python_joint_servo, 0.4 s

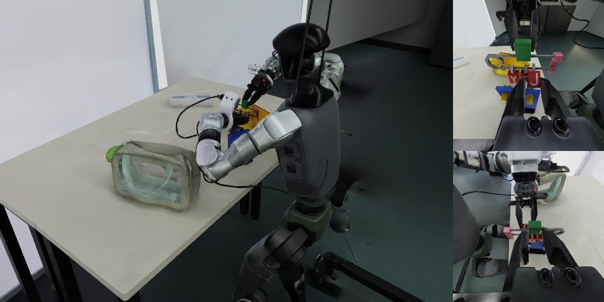R joints -64 -91 45 -22 75 22 53, 237 -67 215, 7 87 -50, 100 -8 -1, 20. L joints -49 52 -34 -22 -53 30 -45, 224 -31 175, -7 -95 -30, -100 7 0, 20. Camera -434 949 760, 51 -69 -52, -80 -60 0
right.servo_j([-1.124, -1.580, 0.789, -0.380, 1.311, 0.384, 0.917])
right.gripper.move(0.020)
left.servo_j([-0.857, 0.904, -0.598, -0.387, -0.926, 0.518, -0.793])
left.gripper.move(0.020)

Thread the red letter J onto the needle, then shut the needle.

right.servo_j([-1.126, -1.580, 0.788, -0.376, 1.315, 0.385, 0.917])
right.gripper.move(0.008)
left.servo_j([-0.833, 0.927, -0.593, -0.436, -0.942, 0.522, -0.768])
left.gripper.move(0.007)
